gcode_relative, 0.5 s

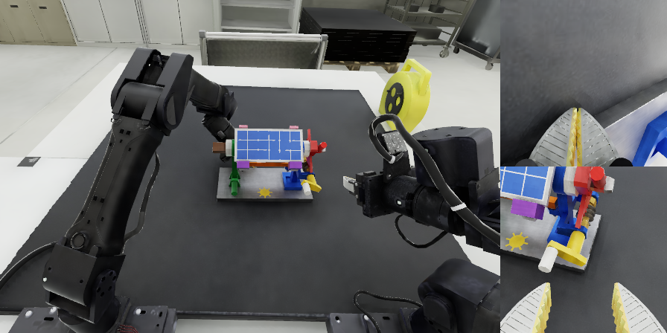R 209 -166 185, 81 28 -52, 33 -94 -1, 33. L 437 22 13, -11 -63 -77, 13 -78 61, 0. Camera -155 38 522, 76 -1 -65, 2 -100 4

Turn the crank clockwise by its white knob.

T1 G91 G1 X0.0 Y0.0 Z0.0 A0.0 B0.0 C0.0 S33.6
T2 G91 G1 X8.1 Y3.1 Z1.2 A0.9 B-0.6 C0.1 S0.0
